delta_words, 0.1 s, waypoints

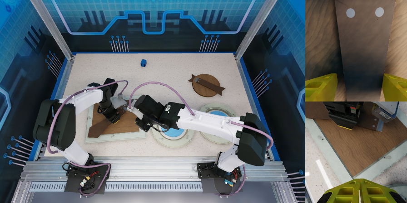R -64 695 304, -52 80 29, 49 0 87, 0. L -219 811 373, 2 100 -2, 67 -3 -74, 50. Camera 844, 0 87 50, 100 0 0

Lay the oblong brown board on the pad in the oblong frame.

R right 0 tipaway 0 L left 8 up 3 away 4 tipleft 1 close 1
